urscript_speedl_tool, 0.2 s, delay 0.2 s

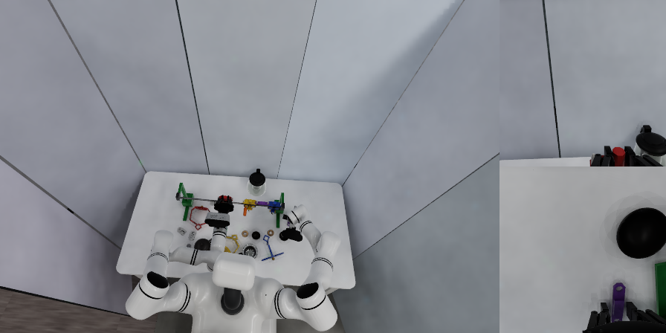R 259 1383 553, 10 94 32, -96 0 27, 26. L -85 1154 564, 6 26 96, 100 5 -7, 15. Camera 1409, 2 84 54, 100 -3 0

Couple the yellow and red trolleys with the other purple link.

speedl(in_tool([-0.002, -0.004, 0.022, 0.00, 0.00, 0.00]), a=5) # right
rq_move(138) # right
speedl(in_tool([-0.018, 0.001, 0.004, 0.00, 0.00, 0.00]), a=5) # left
rq_move(255) # left
